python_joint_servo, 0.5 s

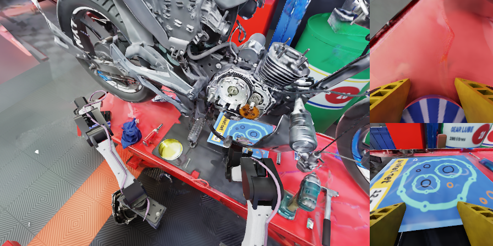R joints 27 128 55 48 22 11, 486 -47 21, 92 5 -40, 5 -100 -2, 90. L joints 67 144 111 -22 21 26, 289 762 13, 53 35 -77, 56 -83 1, 76. Camera -91 -38 838, 55 31 -78, 49 -87 0
right.servo_j([0.476, 2.233, 0.957, 0.832, 0.388, 0.196])
right.gripper.move(0.090)
left.servo_j([1.169, 2.514, 1.941, -0.389, 0.366, 0.455])
left.gripper.move(0.076)

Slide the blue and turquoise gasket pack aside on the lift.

right.servo_j([0.607, 1.993, 0.625, 0.859, 0.509, 0.262])
left.servo_j([1.187, 2.387, 1.927, -0.524, 0.384, 0.490])
